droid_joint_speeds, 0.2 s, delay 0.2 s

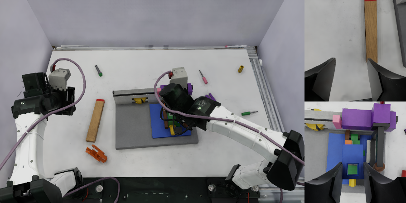R joints 53 80 69 -35 35 30, 284 -73 211, 80 10 -59, 13 -99 1, 32. L joints 13 64 63 -51 14 18, 269 338 202, 63 -10 -77, -17 -99 -1, 54. Camera -168 9 954, 52 0 -86, -1 -100 0

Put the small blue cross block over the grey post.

[0.01, 0.02, 0.02, -0.03, 0.01, 0.02, 1.00, 0.00, 0.00, 0.00, 0.00, 0.00, 0.00, 0.39]
